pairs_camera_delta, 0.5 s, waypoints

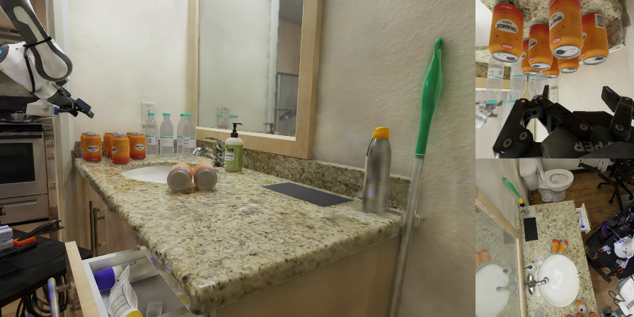R -613 -171 1175, 29 43 86, -93 -11 36, 81. Camera 211, 3 -99 -15

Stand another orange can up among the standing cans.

position x=+2 y=-59 z=-34 rotation rx=+0.1 ry=+1.3 rz=-0.5
